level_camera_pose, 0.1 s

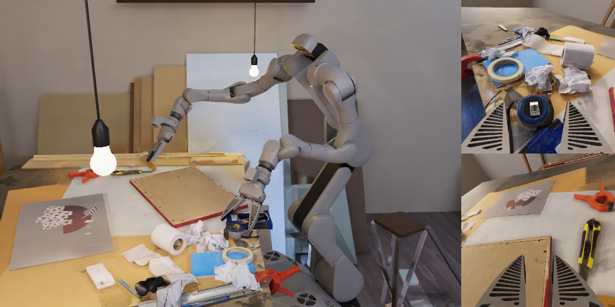R -387 755 1994, -41 64 -65, -59 36 73, 53. L 21 805 1444, -45 63 -63, -84 -8 53, 109. Camera 855, 0 34 94, 100 0 0
R403689749459564435441536573053 L505701611455563437416492553109

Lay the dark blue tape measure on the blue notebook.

R403689749459564435441536573055 L505705609455563436415493553103
